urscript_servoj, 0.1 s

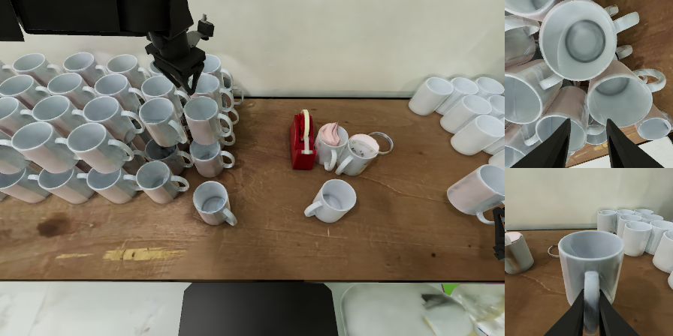R joints 9 81 63 -93 -87 -9 -60, 373 -509 132, 98 -1 -20, -2 -100 -3, 13. L joints 92 -30 -113 81 97 14 -68, 636 179 242, 4 5 -100, -57 -82 -6, 36. Torso joints 60. Base. Camera 217 26 593, 50 0 -87, 0 -100 0
servoj([0.1523, 1.4138, 1.0926, -1.6217, -1.5244, -0.1631, -1.0404]) # right
rq_move(222) # right
servoj([1.6037, -0.5293, -1.9735, 1.4082, 1.6961, 0.2511, -1.1903]) # left
rq_move(164) # left
set_torso([0.060])
set_base([0.000, 0.000, 0.0000])

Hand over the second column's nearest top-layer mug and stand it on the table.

servoj([0.1523, 1.4023, 1.0945, -1.5387, -1.5296, -0.1189, -1.0449]) # right
rq_move(255) # right
rq_move(163) # left
set_base([0.000, 0.000, -0.0001])
